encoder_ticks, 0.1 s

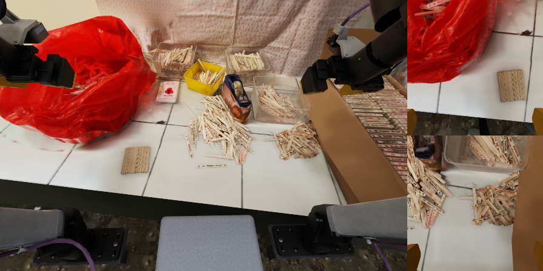R joints -5 77 94 -82 -5 -6, 281 -310 282, 42 5 -91, 5 -100 -3, 93. L joints 12 77 97 -84 7 12, 270 340 302, 46 -2 -89, -2 -100 1, 93. Camera -78 10 548, 63 -4 -78, -3 -100 3
1992,2930,3115,1120,1992,1978,93,2189,2919,3155,1090,2127,2185,93

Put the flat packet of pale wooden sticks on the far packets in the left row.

2116,2887,3063,1166,2059,2110,93,2189,2919,3155,1090,2127,2185,93
